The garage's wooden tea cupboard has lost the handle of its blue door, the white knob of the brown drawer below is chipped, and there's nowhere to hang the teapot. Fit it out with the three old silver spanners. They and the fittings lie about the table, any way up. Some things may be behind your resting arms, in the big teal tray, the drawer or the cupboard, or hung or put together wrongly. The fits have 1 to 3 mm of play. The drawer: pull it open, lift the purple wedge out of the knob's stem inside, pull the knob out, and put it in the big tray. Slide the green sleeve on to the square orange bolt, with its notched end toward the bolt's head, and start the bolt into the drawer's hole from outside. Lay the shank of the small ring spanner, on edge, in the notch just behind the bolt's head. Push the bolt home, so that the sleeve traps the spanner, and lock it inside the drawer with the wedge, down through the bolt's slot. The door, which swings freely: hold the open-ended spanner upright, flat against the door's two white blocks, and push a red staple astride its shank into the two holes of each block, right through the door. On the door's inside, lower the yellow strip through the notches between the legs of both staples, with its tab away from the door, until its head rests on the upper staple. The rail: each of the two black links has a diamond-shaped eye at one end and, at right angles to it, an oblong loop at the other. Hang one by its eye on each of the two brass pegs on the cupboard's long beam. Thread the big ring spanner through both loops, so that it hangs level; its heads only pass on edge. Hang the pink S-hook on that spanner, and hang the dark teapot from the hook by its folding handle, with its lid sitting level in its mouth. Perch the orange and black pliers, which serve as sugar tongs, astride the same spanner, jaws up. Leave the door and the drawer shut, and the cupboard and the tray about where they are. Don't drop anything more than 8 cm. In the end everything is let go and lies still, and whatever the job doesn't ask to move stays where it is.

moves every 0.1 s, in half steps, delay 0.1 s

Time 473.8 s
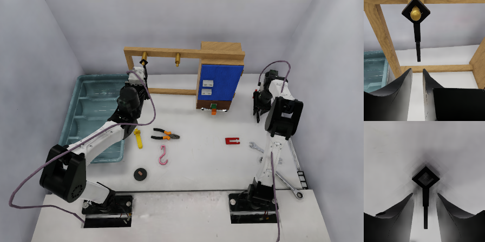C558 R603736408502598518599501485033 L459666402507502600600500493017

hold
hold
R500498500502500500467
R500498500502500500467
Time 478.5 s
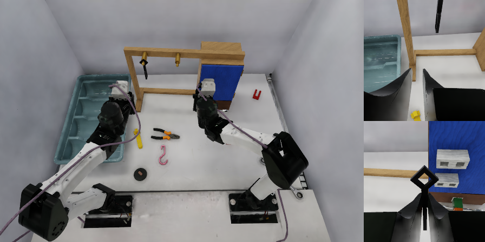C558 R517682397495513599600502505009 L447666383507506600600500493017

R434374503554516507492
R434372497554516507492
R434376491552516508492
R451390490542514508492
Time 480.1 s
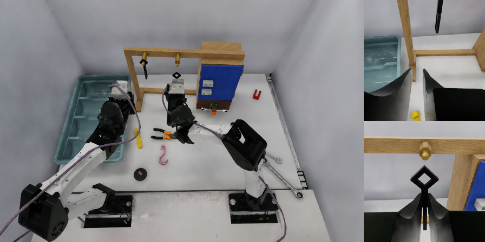C558 R494661400503471596600498496009 L447666383507506600600500493017

R495468512506498504492
R492468506506498504492
R492468506506498504492
R494466504506498504492
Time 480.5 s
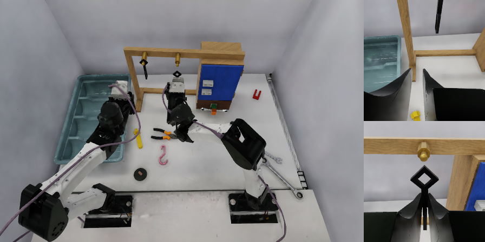C558 R494661401504471596600498495009 L447666383507506600600500493017

R494468504506498504492
R494468504506498504492
R494468504506498504492
R494468504506498504492
R494468504506498504492
R494468504506498504492
R494472504506498504492
R496482504
R498494502
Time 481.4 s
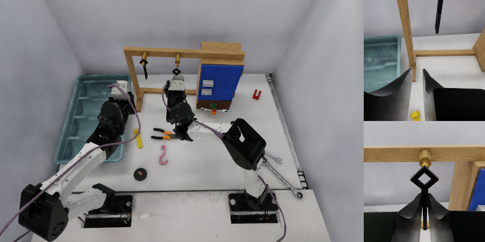C558 R493658402504469595600500496009 L447666383507506600600500493017

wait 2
R500500508
R501500514
R501500520498500500492
R501502522
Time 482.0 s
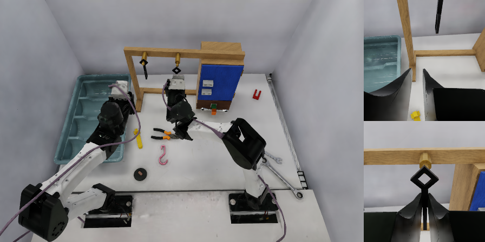C558 R494657403504468595600500496009 L447666383507506600600500493017

R499504520
R499506520496498500492
R497506514
R496506510
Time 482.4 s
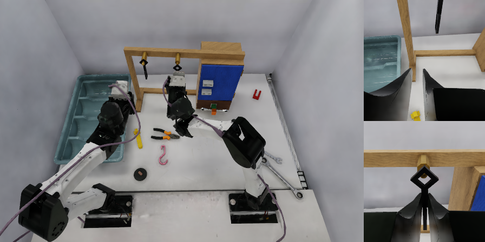C558 R494657406504469595600499495009 L447666383507506600600500493017

R496504504
R494502502
R496502500
hold
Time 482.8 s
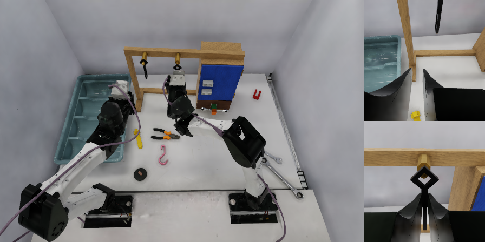C558 R494657406504470595600499496009 L447666383507506600600500493017

hold
hold
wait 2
R498502504
R498502506
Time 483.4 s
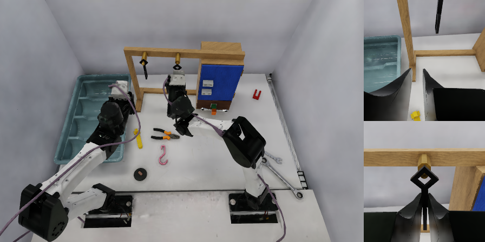C558 R494657406504470595600500496009 L447666383507506600600500493017

R498502510
R501500512
R501500512
R501498512
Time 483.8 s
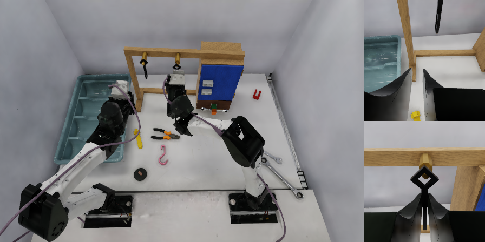C558 R494658408503470595600500496009 L447666383507506600600500493017

R501498514
R501500516
R503502520
R501502520
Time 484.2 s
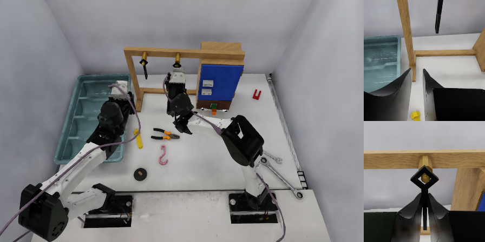C558 R494657410504470595600500496009 L447666383507506600600500493017

R501502518
R501500516
R500500510
R500498506
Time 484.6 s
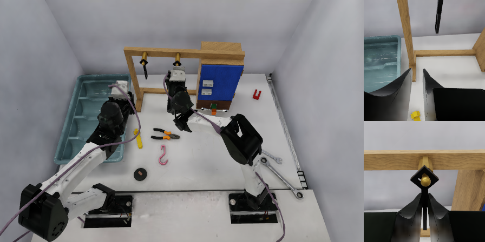C558 R494658412504470595600500496009 L447666383507506600600500493017

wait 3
R502502500
R504504500
R504504500
R504504500
R504504500
R504504500
R504504500
R504504498
R502504498
R502504498
R502504498
R502504498
R502504498
R500504498
R500504498
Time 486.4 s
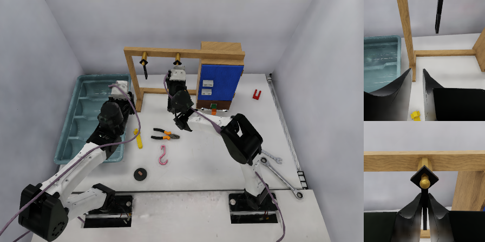C558 R494658413504470595600500496009 L447666383507506600600500493017

R500504498
R500504498
R500504498
R500504498
R500504498
R500504498
hold
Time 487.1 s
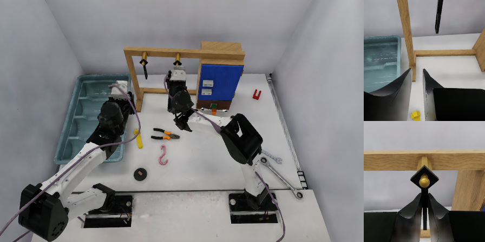C558 R494658413503470595600500496009 L447666383507506600600500493017

hold
hold
R500500500500502500514
R500500500500502500512
R502500500500502500511
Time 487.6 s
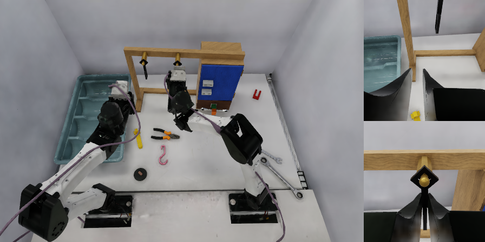C558 R494658413503470595600500497014 L447666383507506600600500493017

hold
R502504502
R500506502
R499512482
